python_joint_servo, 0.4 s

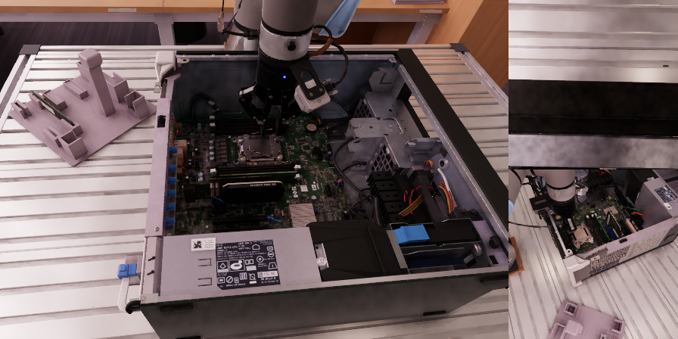R joints 61 -108 151 -131 -91 -28, 284 -7 23, 0 0 -100, 1 100 0, 24. Camera 738 -127 483, -60 13 -79, 12 99 7
arm.servo_j([1.062, -1.882, 2.631, -2.295, -1.580, -0.495])
arm.gripper.move(0.024)

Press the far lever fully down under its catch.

arm.servo_j([1.063, -1.880, 2.627, -2.286, -1.580, -0.494])
arm.gripper.move(0.023)
